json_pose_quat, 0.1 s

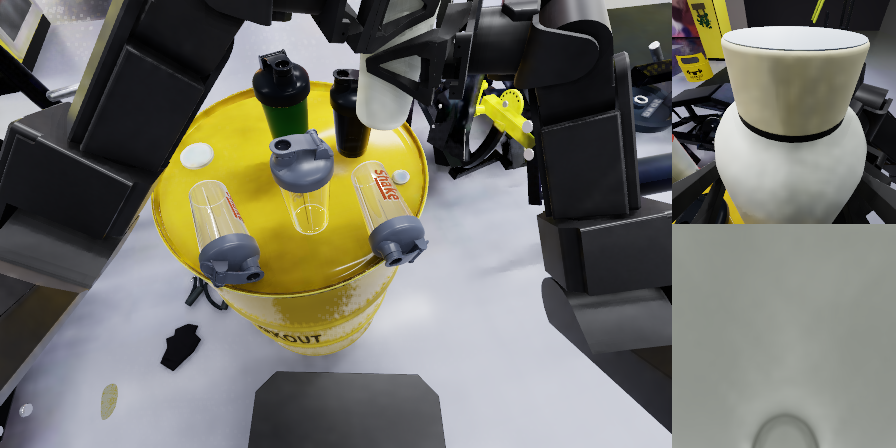R 561 -19 315, 31 93 -21, 95 -31 0, 72. L 561 -29 372, 37 -90 -23, -92 -38 -2, 80. Base. Camera 218 29 501, 51 2 -86, 2 -100 -1
{"right": {"position": [0.561, -0.019, 0.315], "rotation": [0.369, -0.630, -0.455, -0.509], "gripper": 0.072}, "left": {"position": [0.561, -0.029, 0.372], "rotation": [0.338, 0.649, -0.442, 0.519], "gripper": 0.080}, "base": [0.000, 0.000, 0.000]}

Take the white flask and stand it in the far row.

{"right": {"position": [0.562, -0.020, 0.315], "rotation": [0.369, -0.632, -0.452, -0.509], "gripper": 0.067}, "left": {"position": [0.561, -0.031, 0.372], "rotation": [0.339, 0.649, -0.442, 0.518], "gripper": 0.072}}
